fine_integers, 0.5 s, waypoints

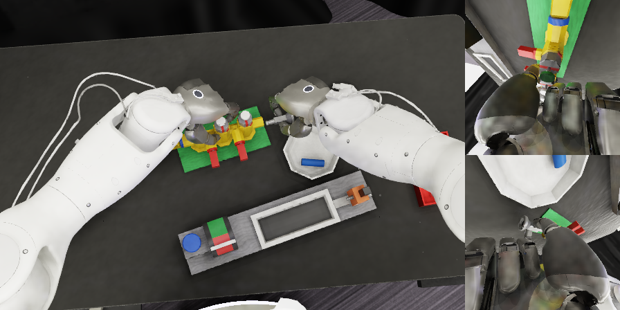R 541 -126 40, -3 20 -98, -99 -14 0, 10, tips -45 -89 194, -43 -105 193, -28 -76 99, -8 -78 92, 10 -84 81. L 525 4 70, -9 -15 -99, 82 -58 1, 29, tips -44 81 199, -43 121 200, -19 77 101, 2 79 94, 19 86 84. Camera 241 7 956, 25 -2 -97, -10 -100 0
54131,-12563,4030,-22599,19705,2419,997,-4504,-8909,19411,-4308,-10530,19343,-2784,-7625,9919,-776,-7803,9235,1020,-8410,8130,52484,373,7035,27041,13952,-2222,2944,-4396,8065,19890,-4306,12098,20001,-1857,7748,10107,154,7940,9444,1950,8583,8365

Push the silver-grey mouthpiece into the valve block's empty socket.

54336,-12092,4295,-22704,19641,2360,0,-4502,-8910,19409,-4303,-10513,19334,-2784,-7625,9919,-776,-7804,9235,1020,-8410,8129,52474,384,7022,27053,13951,-2239,0,-4397,8061,19891,-4302,12086,19998,-1857,7748,10106,152,7944,9440,1950,8584,8365
